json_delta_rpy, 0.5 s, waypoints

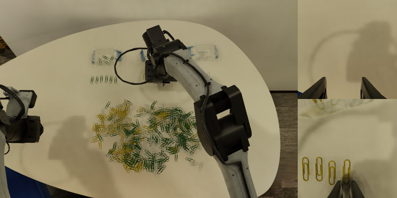R 491 6 18, 27 13 -95, 3 -99 -13, 11. L 265 349 129, 33 -1 -94, 0 -100 0, 40. Camera 3 -5 853, 44 4 -90, 2 -100 -4

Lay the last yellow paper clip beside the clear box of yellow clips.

{"right": {"position": {"x": -19.7, "y": -20.3, "z": 40.0}, "rotation": {"roll": 0.0, "pitch": 3.0, "yaw": -5.3}, "grip": 0.28}, "left": {"position": {"x": 0.8, "y": 0.9, "z": 0.8}, "rotation": {"roll": -0.1, "pitch": 0.7, "yaw": -0.1}, "grip": 0.41}}
